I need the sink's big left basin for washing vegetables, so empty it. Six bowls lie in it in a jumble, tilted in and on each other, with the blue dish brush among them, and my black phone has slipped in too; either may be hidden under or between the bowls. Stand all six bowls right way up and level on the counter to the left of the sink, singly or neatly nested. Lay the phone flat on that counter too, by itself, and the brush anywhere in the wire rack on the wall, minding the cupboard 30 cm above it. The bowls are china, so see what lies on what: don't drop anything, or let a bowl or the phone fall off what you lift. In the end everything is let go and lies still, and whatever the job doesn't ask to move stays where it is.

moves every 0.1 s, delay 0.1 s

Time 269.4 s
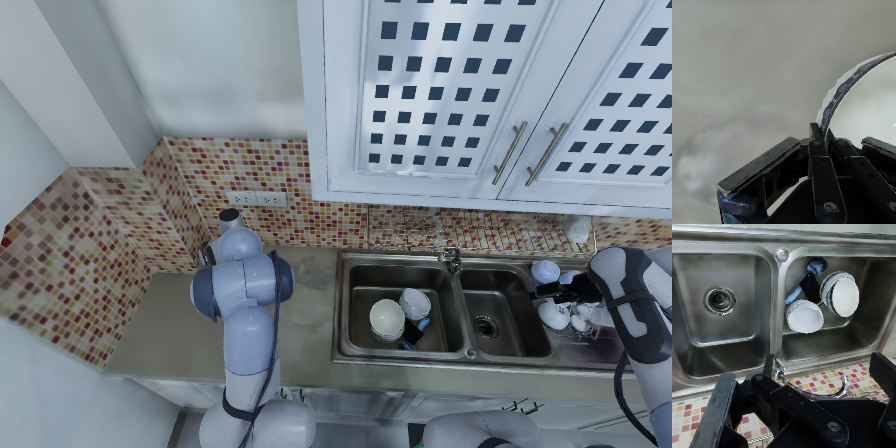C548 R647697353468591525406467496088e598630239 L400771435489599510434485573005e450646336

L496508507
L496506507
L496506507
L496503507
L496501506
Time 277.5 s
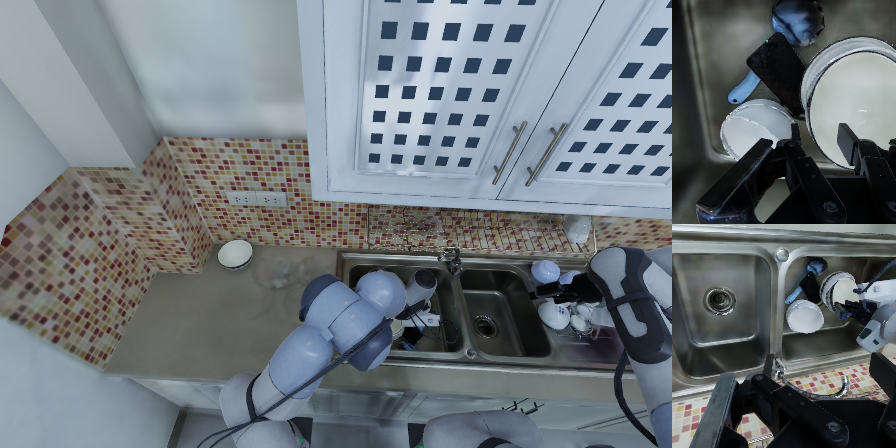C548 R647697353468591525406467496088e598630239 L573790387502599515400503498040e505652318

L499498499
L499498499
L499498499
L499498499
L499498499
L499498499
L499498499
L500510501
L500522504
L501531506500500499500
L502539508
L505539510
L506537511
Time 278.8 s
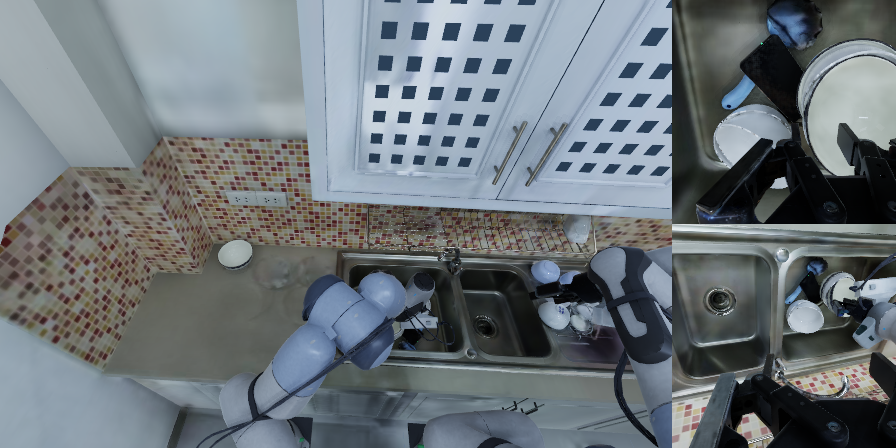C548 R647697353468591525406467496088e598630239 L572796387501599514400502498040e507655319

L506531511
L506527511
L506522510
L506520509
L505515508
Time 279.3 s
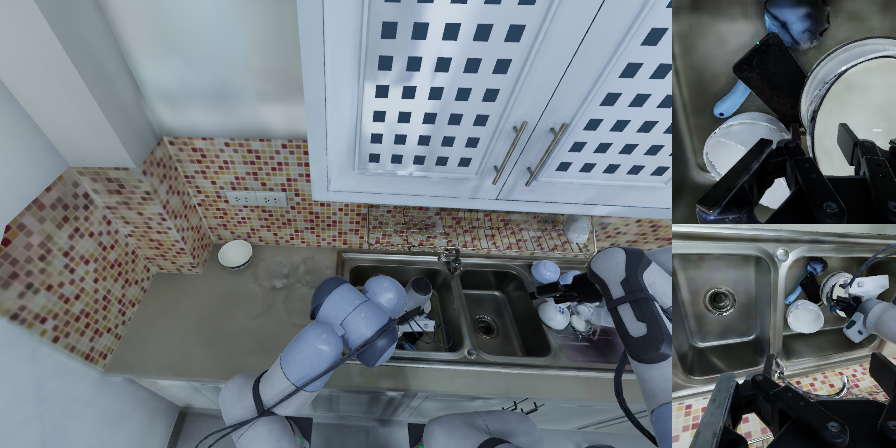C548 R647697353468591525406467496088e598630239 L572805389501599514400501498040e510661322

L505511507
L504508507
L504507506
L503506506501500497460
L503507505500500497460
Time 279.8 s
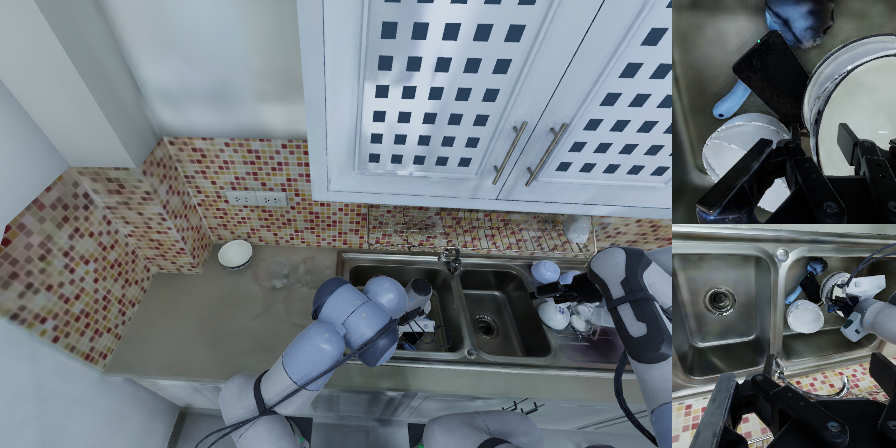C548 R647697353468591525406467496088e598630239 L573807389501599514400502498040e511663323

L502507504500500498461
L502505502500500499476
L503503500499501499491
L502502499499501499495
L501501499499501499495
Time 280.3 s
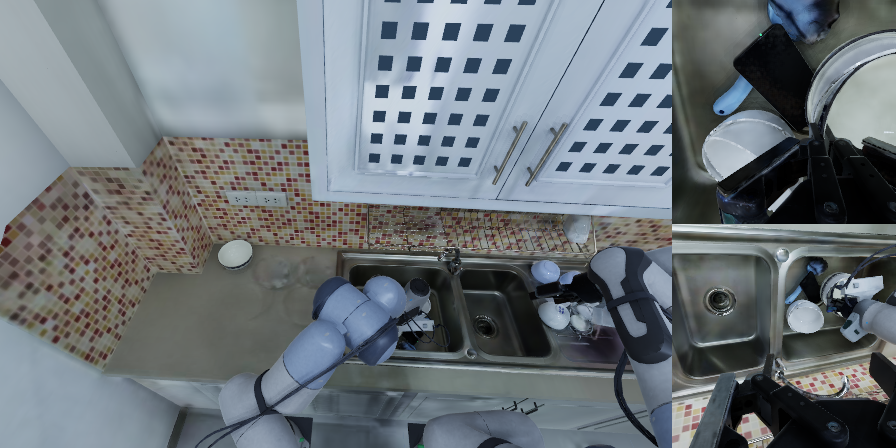C548 R647697353468591525406468496088e598630239 L573808391503599515400503497005e511664324

L501501499499501500495
L501501499
L501501499
L501501499
hold
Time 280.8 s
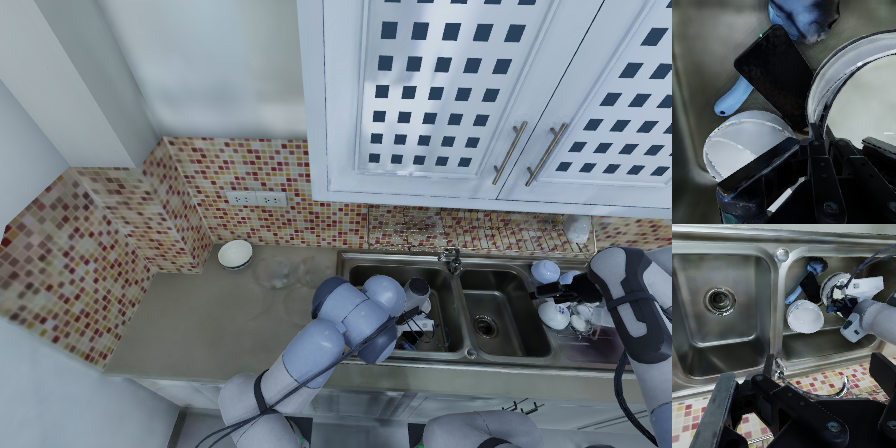C548 R647697353468591525406467496088e598630239 L573808391503599515400504498005e510664325

hold
hold
hold
hold
hold
hold
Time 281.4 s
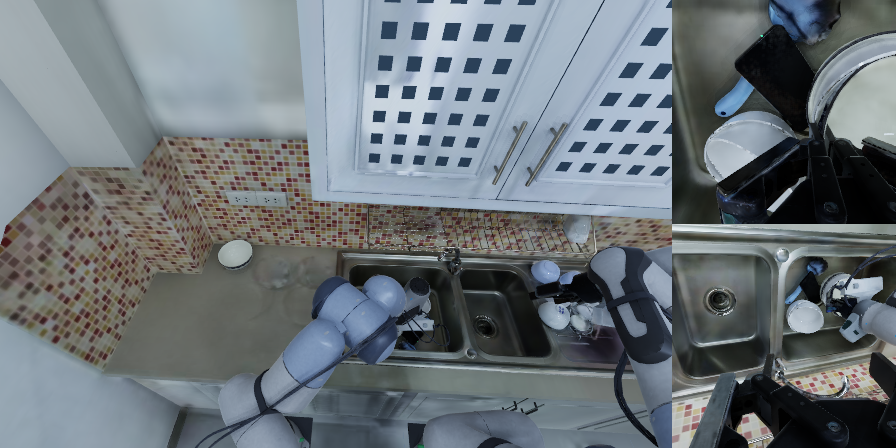C548 R647697353468591525406468496088e598630239 L573808391503599514400504498005e510665325

L502495497
L504489494
L508480491
L511470487
L512455485
L510441484
L502425484
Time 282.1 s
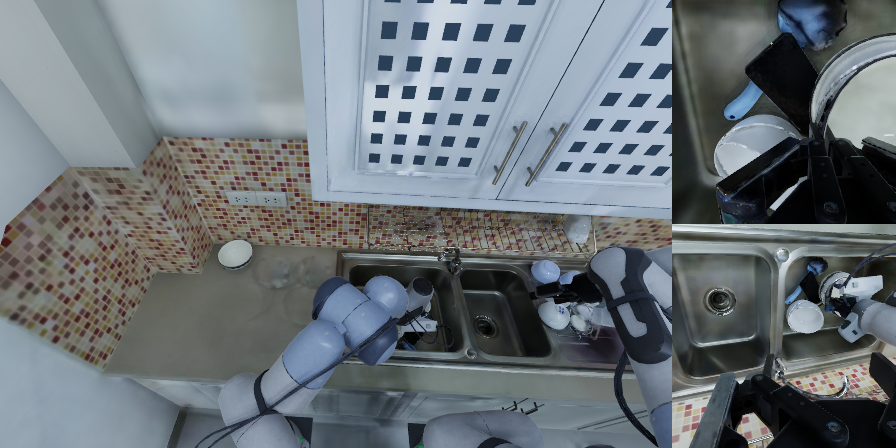C548 R647697353468591525406468496088e598630239 L577806389504599513400504499005e510663323

L494416483
L487432484
L483452485
L483472486
L486484487
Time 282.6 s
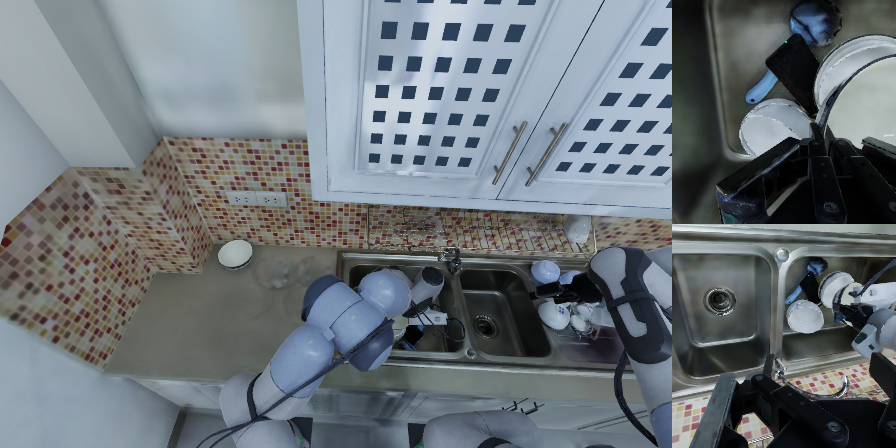C548 R647697353468591525406468496088e598630239 L579787387504599514400504500005e506652318

L489488490
L493489494
L496490498
L497493500
L499497502
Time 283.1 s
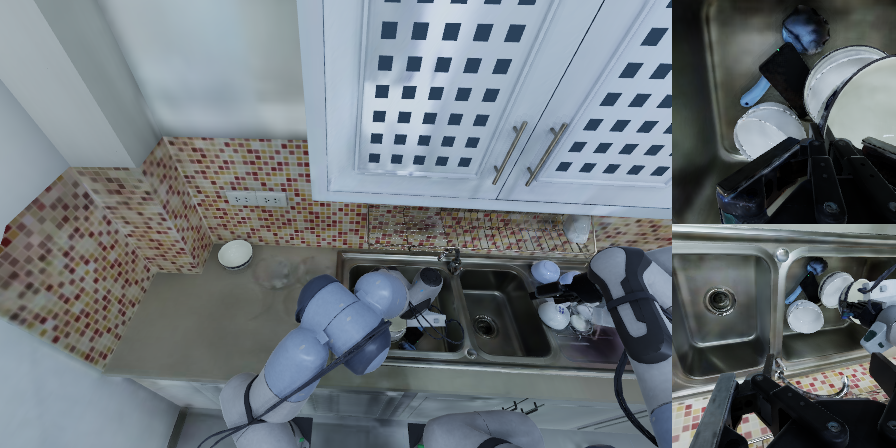C548 R647697353468591525406468496088e598630239 L576784384503599513400504498005e503648315

L500500502
L501502502
L501503502
L501503502
L501503502
L501503502
L501503502
L501502502
L501502502
L492486500
L482469498
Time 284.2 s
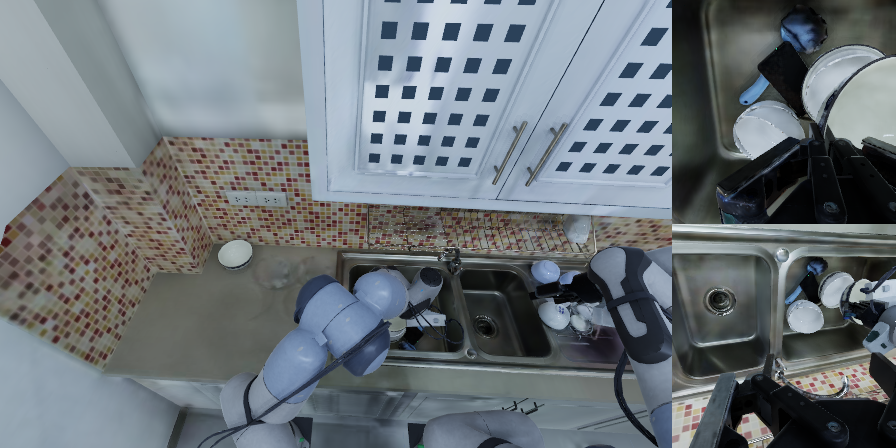C548 R647697353468591525405468496088e598630239 L575783384503599514400503498005e502646314

L462452497
L444438493
L425436491
L414439490
L407449489497503500495
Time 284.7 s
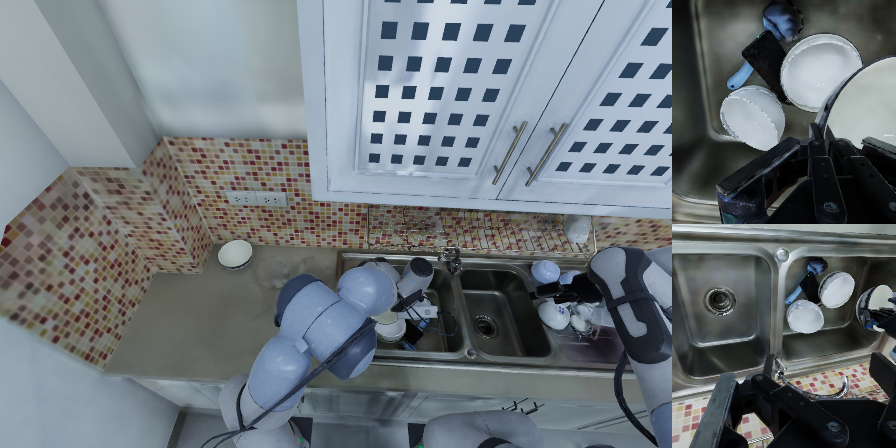C548 R647697353468591525405468496088e598630239 L563769387503599515400503496005e493638310

L407458489495504501495
L408466489494504502495
L412471490493504502495
L414475491492504501495
L416478493492504501495
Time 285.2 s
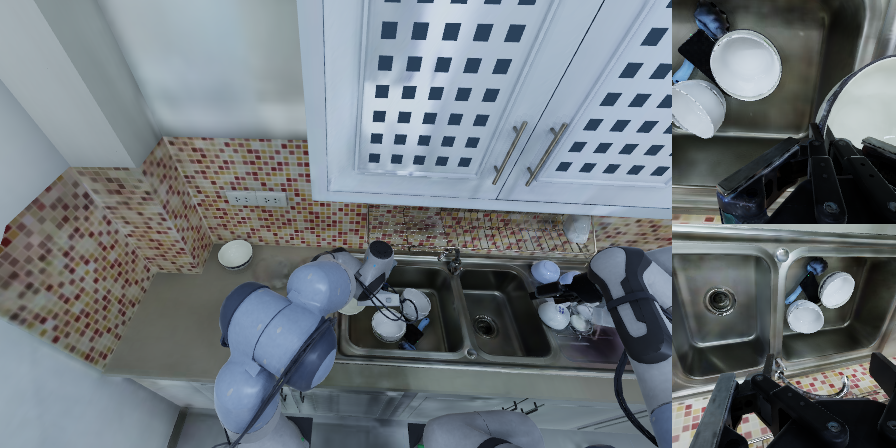C548 R647697353468591525405468496088e598630239 L527756389498599511400498498005e474627301

L416481494492505501495
L417483496492505500495
L418486497492505500495
L418487498492504500495
L418490499493504501495
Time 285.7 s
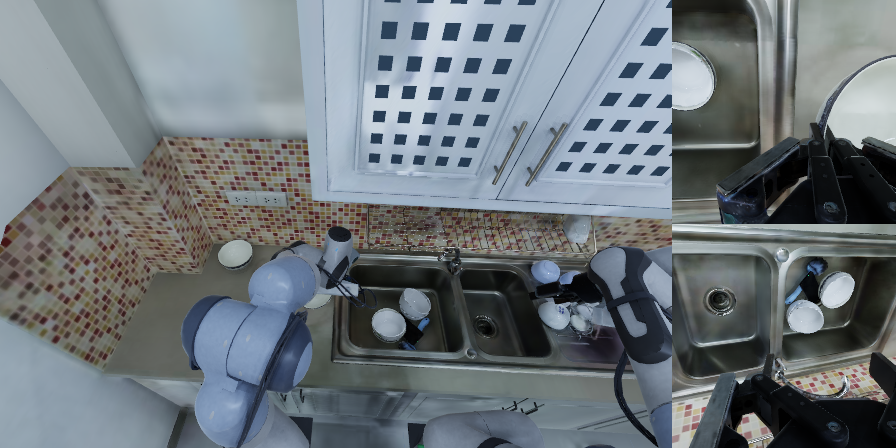C548 R647697353468591525405468496088e598630239 L493753391492600501400492502005e463624296

L418492500493505501495
L418494501493506502495
L418495503493506502495
L417497507494505503495
L417500511493505503495
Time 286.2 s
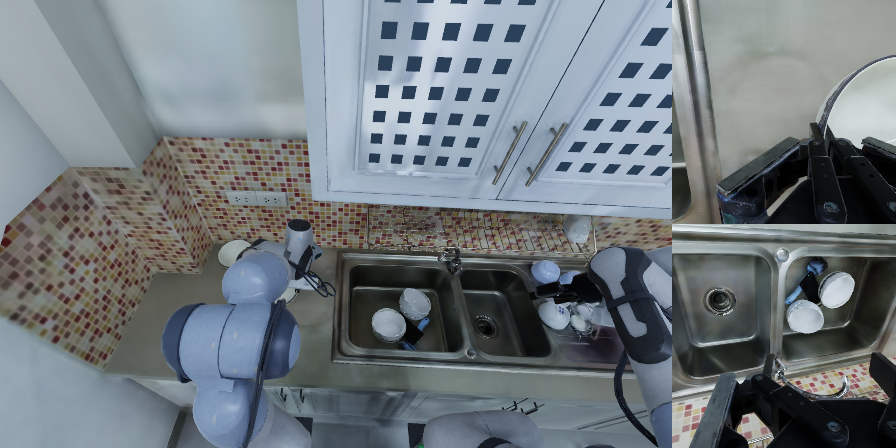C548 R647697353468591525405468496088e598630239 L461753392489599493401490506005e458624297

L416505514493505504495
L415510516492506504495
L417514518492506505495
L420517518492506505495
L430518517492505504495
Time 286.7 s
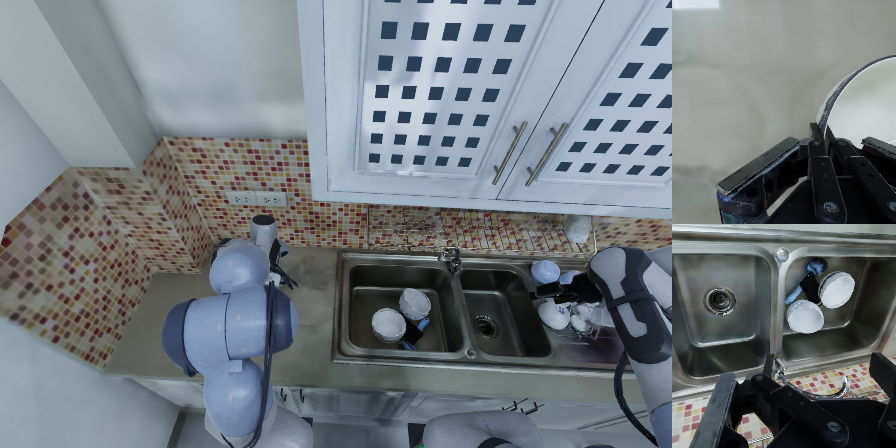C548 R647697353468591525405468496088e598630239 L429755395485598486402486511005e456626305

L439519517493505503495
L450519516494504502495
L458520515495503501495
L468520514496503500495
L474521514497503499495
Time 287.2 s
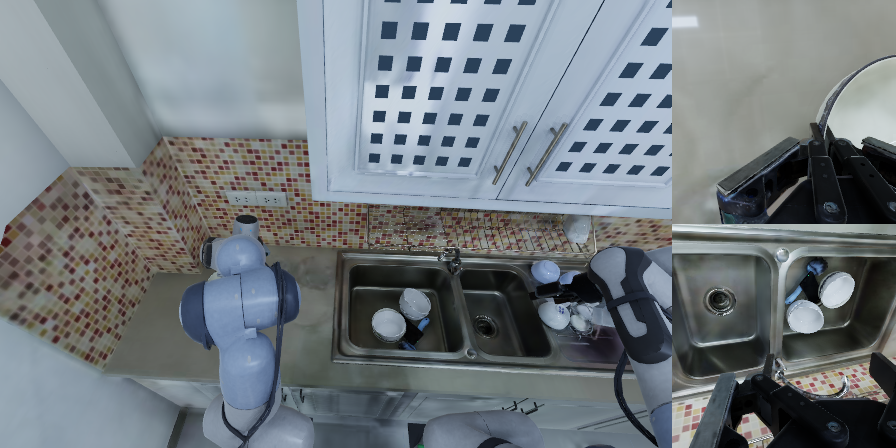C548 R647697353468591525405468496088e598630239 L407762397478595479403481515005e456632318

L483522513498502499495
L489522513
L495521512
L498520511500502497495
L499517510501502497495
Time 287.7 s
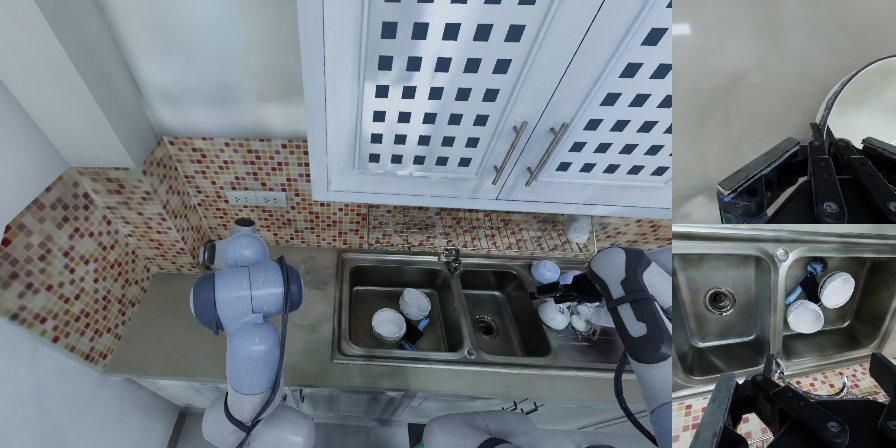C548 R647697353468591525405468496088e598630239 L402769398475594477404479516005e456637325

L500515510501502496495
L500513510501501496495
L500512509501501496495
L500509510501501496495
L500507510501501497495
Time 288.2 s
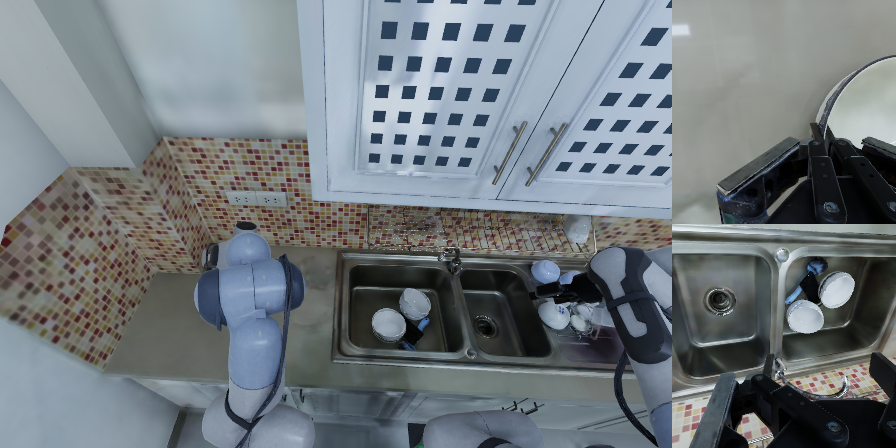C548 R647697353468591525405468496088e598630239 L402774399475594476404479517005e457639328

L500505510501502497495
L500504510502501497495
L500503509501501496535
L500503509501501496535
L500503507501501497535
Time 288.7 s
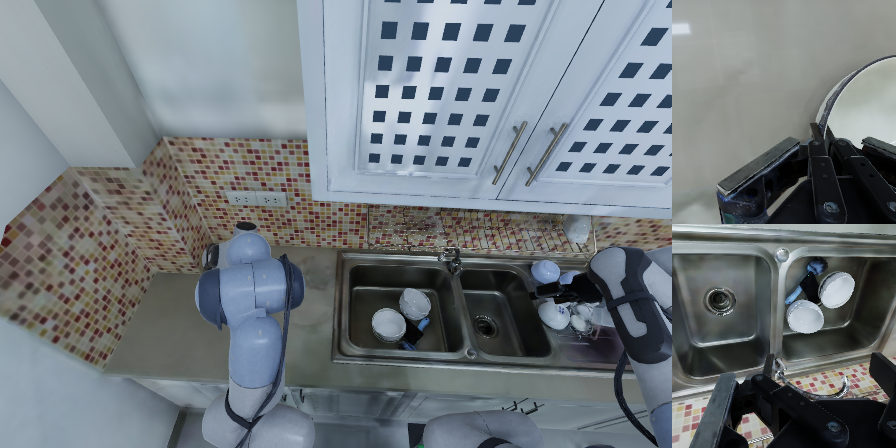C548 R647697353468591525405468496088e598630239 L402774400476594477404480517012e457640329

L500504503500501498523
L502505500499500499511
L502505499
L502503499
hold
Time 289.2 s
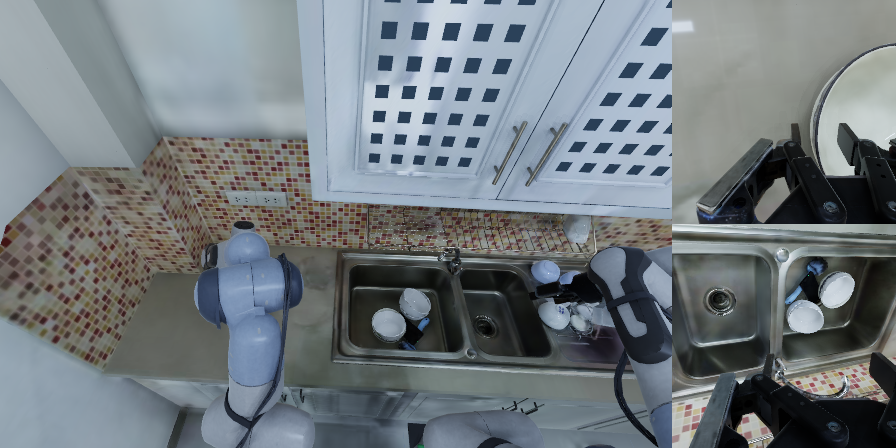C548 R647697353468591525405468496088e598630239 L402775401478595478403481518040e456640330

hold
L500498499
L500498499
L500498498
L500498498
L500498498
L500498499
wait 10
L505485503
L508470506
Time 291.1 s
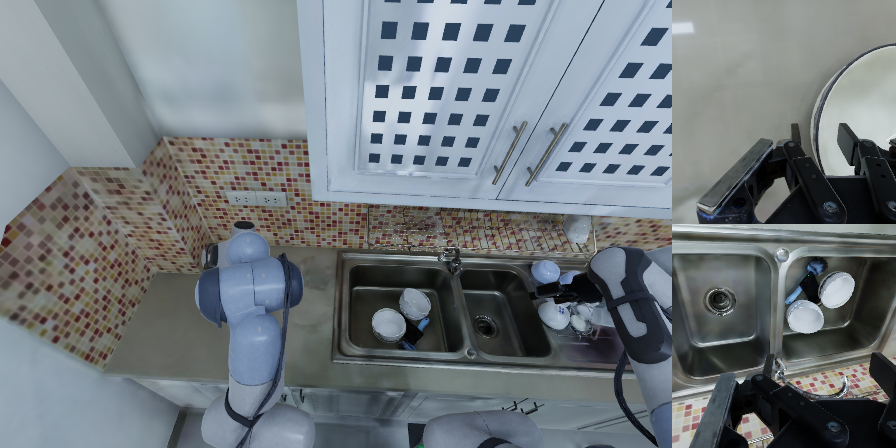C548 R647697353468591525405468496088e598630239 L402775401478595477403482518040e456640329

L515451502500503499500
L520437497500506498500
L534434488500510497500
L546437481500512497500
L562452475500514496500
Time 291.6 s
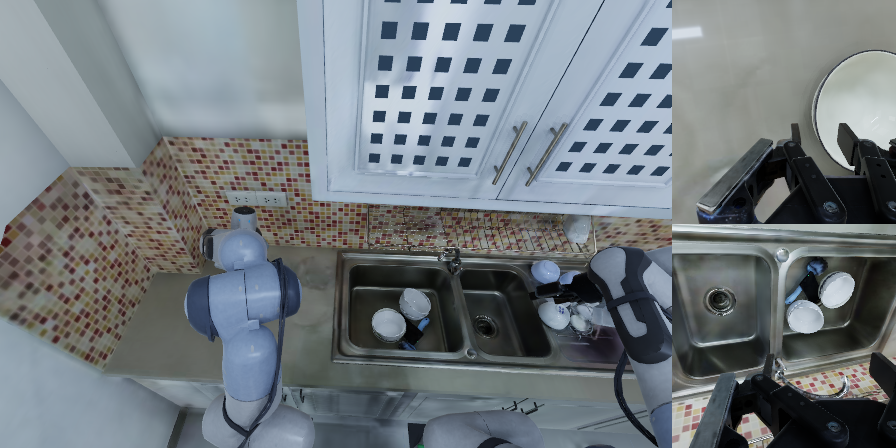C548 R647697353468591525405468496088e598630239 L409757402480595477404485522040e456633320

L572466472500514496500
L579480473500514496500
L581489474500513497500
L580496476500513498500
L579501478501512498500
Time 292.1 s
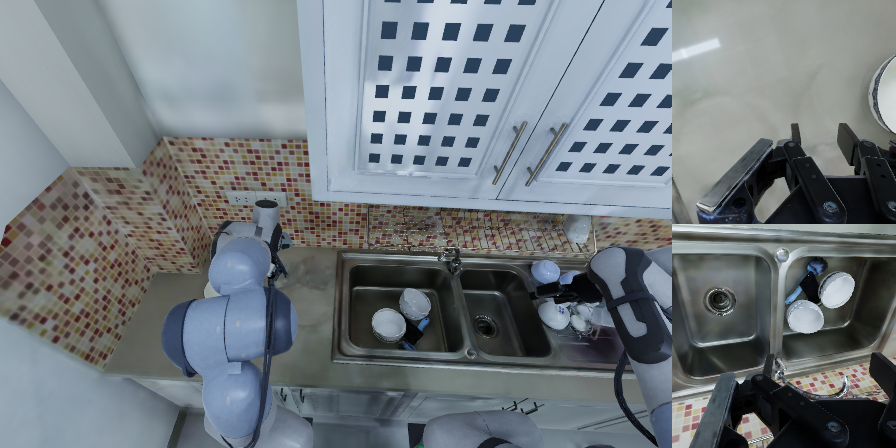C548 R647697353468591525405468496088e598630239 L437744394484597479408493538040e456625302

L578505480501512498500
L579508481501511497500
L580511482501511496500
L581514484501511496500
L581518486502510495500
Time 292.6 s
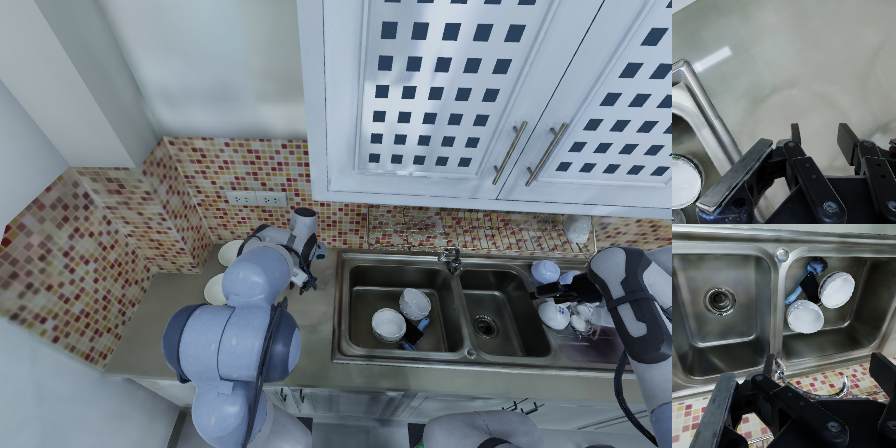C548 R647697353468591525405468496088e598630239 L467745386485597480415498553040e459623296

L581521487502510495500
L579525489501510495500
L578529491501510496500
L578534494501510496500
L579538496500510496500
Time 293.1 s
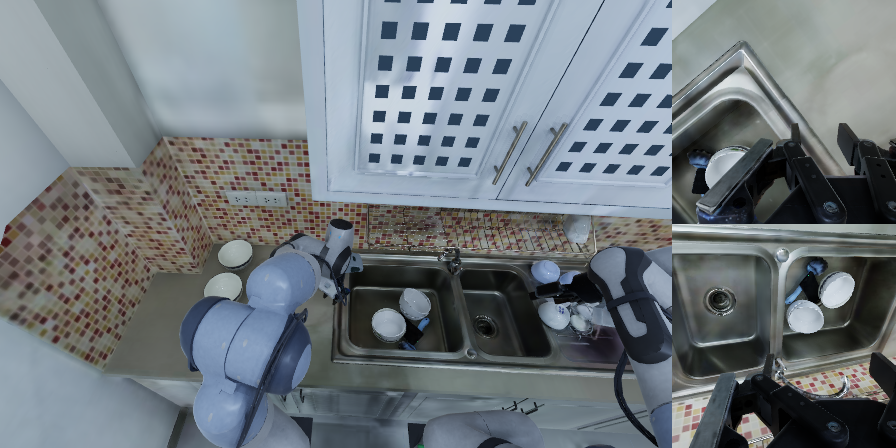C548 R647697353468591525405468496088e598630239 L498750379489598482424504565040e465624296

L579540498500510496500
L579541501500510497500
L579543503500511496500
L580546504500511496500
L579550504500511496500
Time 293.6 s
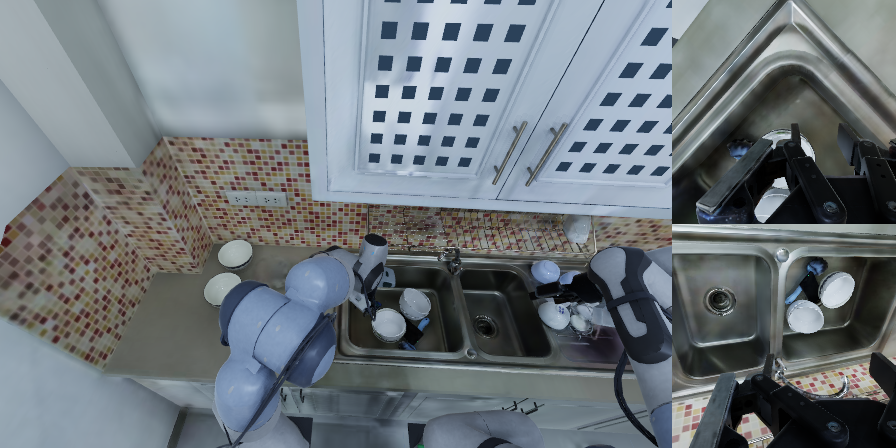C548 R647697353468591525405468496088e598630239 L526761374493598483434508575040e476628303

L578553505499512495500
L575558506499512495500
L572561508499512495500
L563563510499511495500
L555564511499510495500
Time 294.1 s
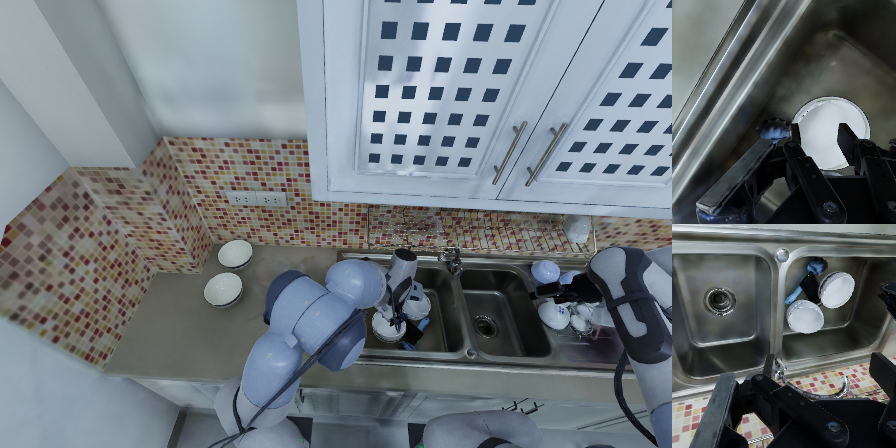C548 R647697353468591525405468496088e598630239 L552776372495598483446512584040e491639314

L541562513499509495500
L531559514499507496500
L520543512500505497500
L514528509500503497500
L510516506500501497500
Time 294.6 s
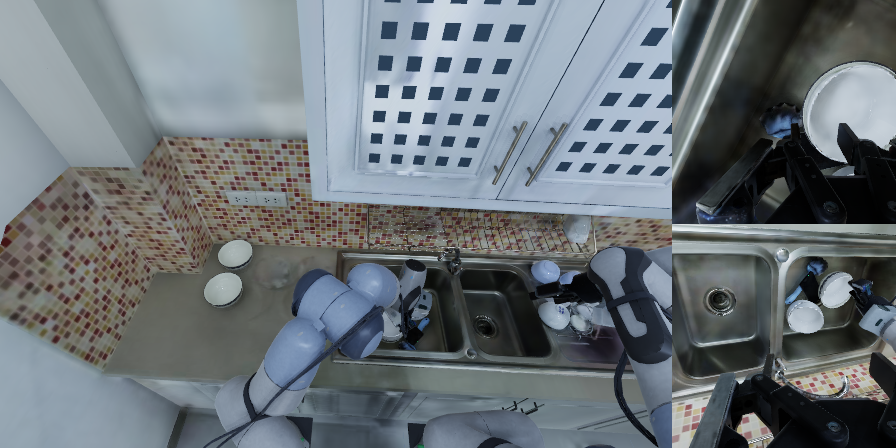C548 R647697353468591525405468496088e598630239 L563794374496598482455514588040e501652323

L508509504
L507507502
L506508501
L505508501
L503508501
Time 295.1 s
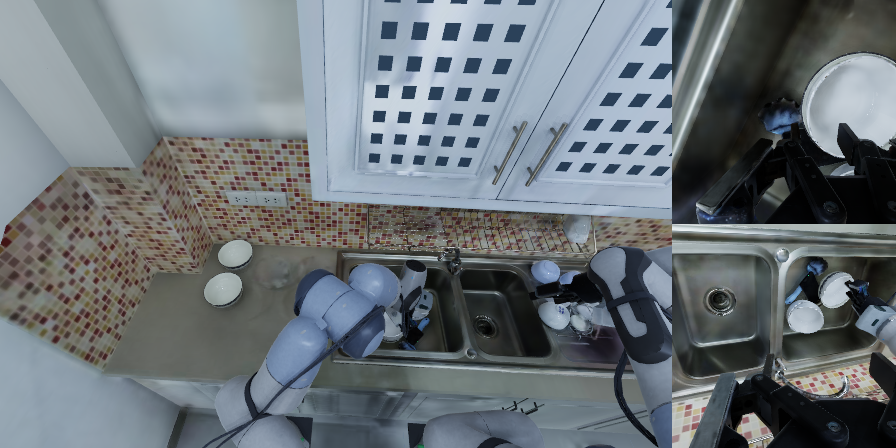C548 R647697353468591525405468496088e598630239 L565795375498598483456515589040e502654324

L502506501
L501504501
hold
hold
L501498500
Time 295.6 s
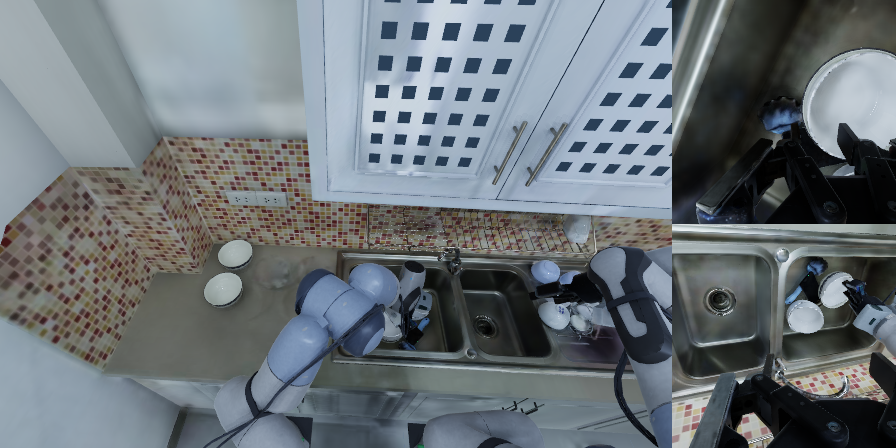C548 R647697353468591525405468496088e598630239 L566798375499598482456516588040e502655325

L500498499
hold
L499499499
L499499499
L499499499
L499499499
L499499499
L499510496501500501500
L498522494502500501500
L498531492503500502500
L498537492503500502500
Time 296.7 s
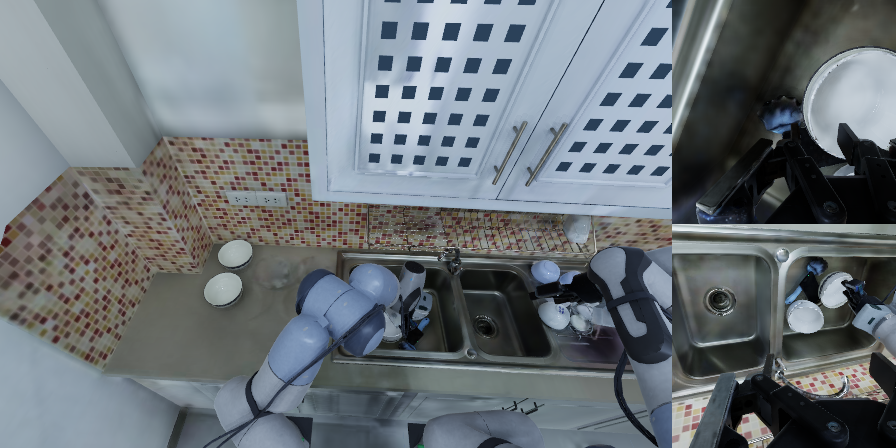C548 R647697353468591525405468496088e598630239 L566799375499598482456515588040e503656325

L498536492503500502500
L498532495503500502500
L498526497503500502500
L498522499503499502500
L499518501503499502500
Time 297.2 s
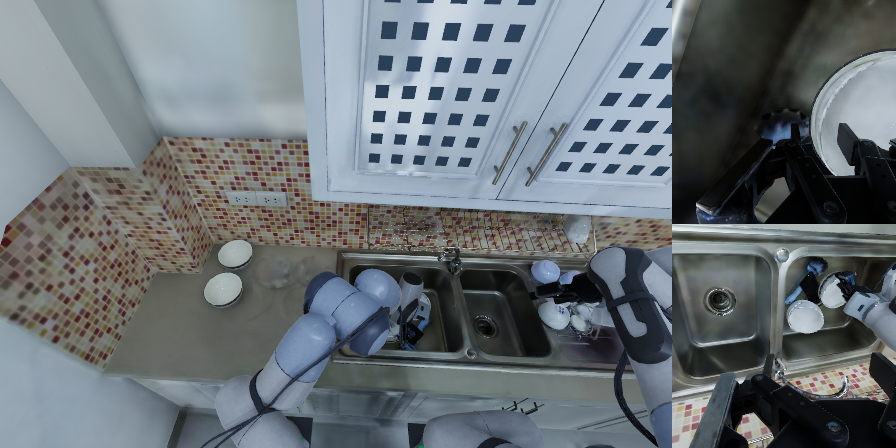C548 R647697353468591525405468496088e598630239 L566811372498598483457515589040e506662327

L500516501503499502500
L500512502
L501508503
L501505504
L502504504
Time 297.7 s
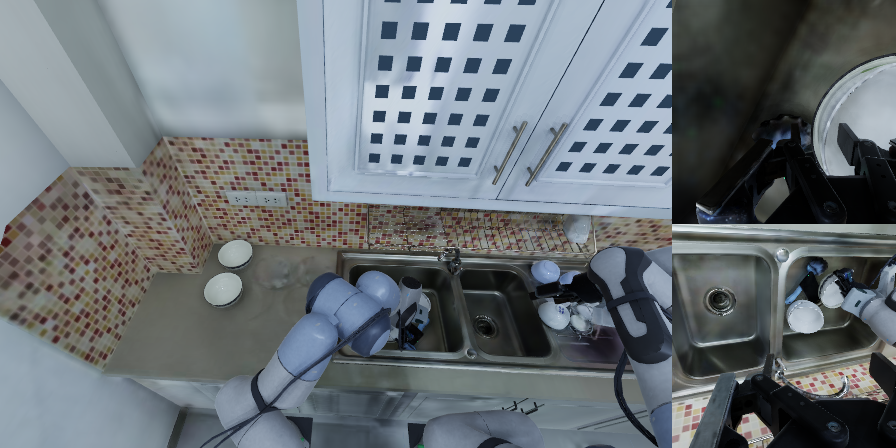C548 R647697353468591525405468496088e598630239 L565815371498599483456515589040e507664328

L501504504502500501460
L501504504502500501460
L500504504502500502460
L500503503502500502476
L500502502501500501491
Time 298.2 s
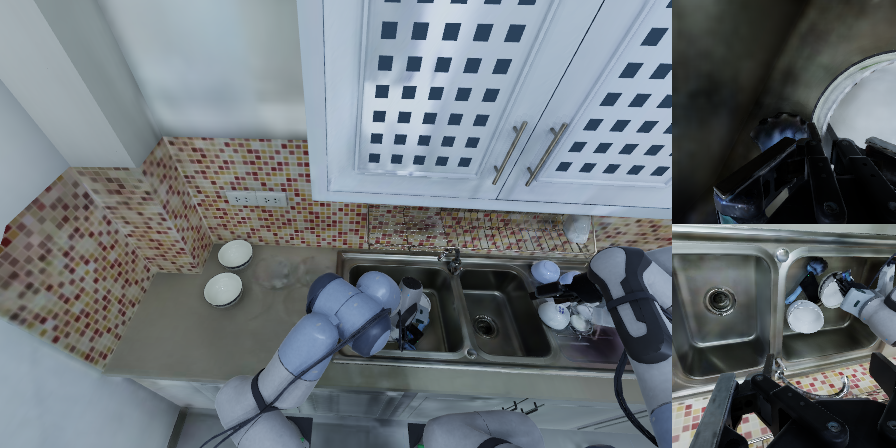C548 R647697353468591525405468496088e598630239 L566815372498599484456513589008e507665328

L499503500500500501495
L498502500500500500495
L498502500500500500495
L498502500
L498502500
L498502500
L498502500
L498502500
L498502500
L498502500
L498502500
L498502500
L498502500
L498502500
L498502500
L498502500
L498502500
L498502500
L498502500
L498502500
L498495501
L498489502
L498479504
L498469506
L497454504
L496440500501500501496
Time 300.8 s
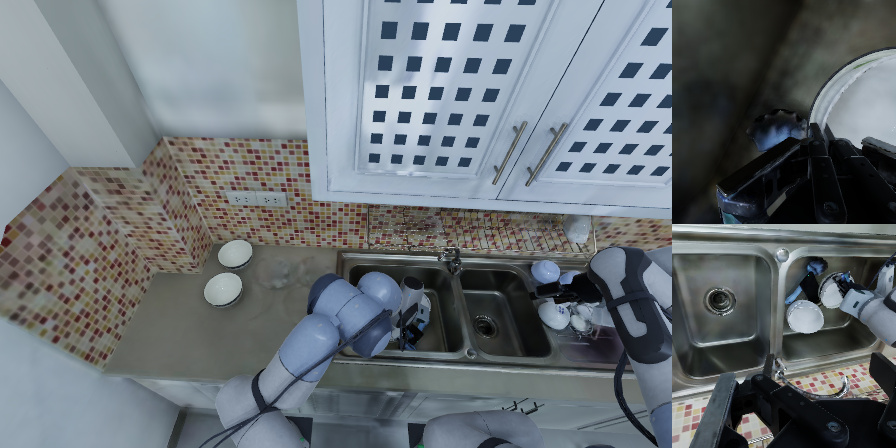C548 R647697353468591525405468496088e598630239 L566814373498599486456512589005e507664327

L490426497
L483417493502499501496
L481432489
L482451487
L486469486
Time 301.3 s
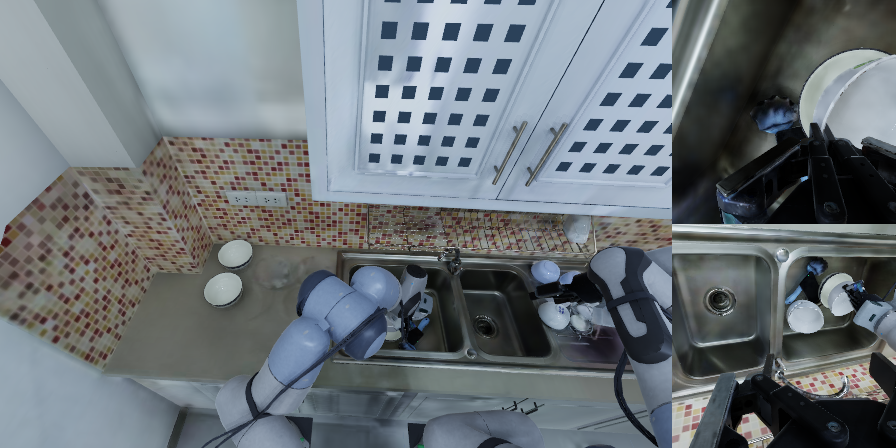C548 R647697353468591525405468496088e598630239 L565797376498599488455509589005e503654323

L490481487
L493484489
L495483491
L496482493
L498483494
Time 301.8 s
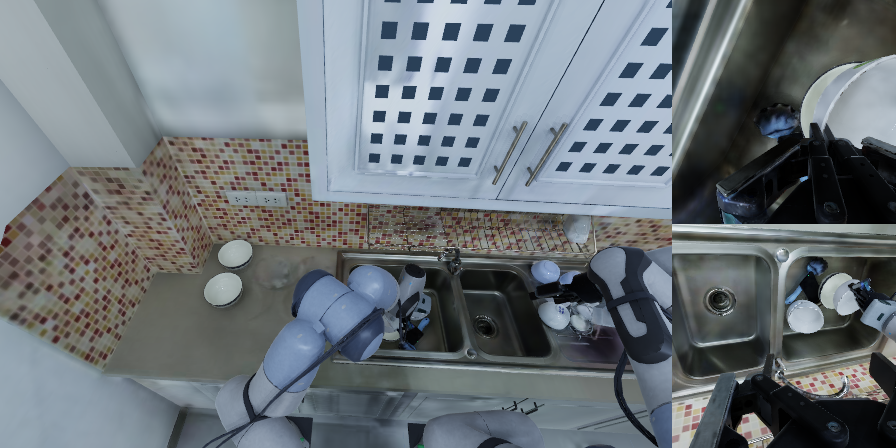C548 R647697353468591525405468496088e598630239 L562794374497599488455509589005e501650321

L499488496
L500494497
hold
L502504500
L502505502
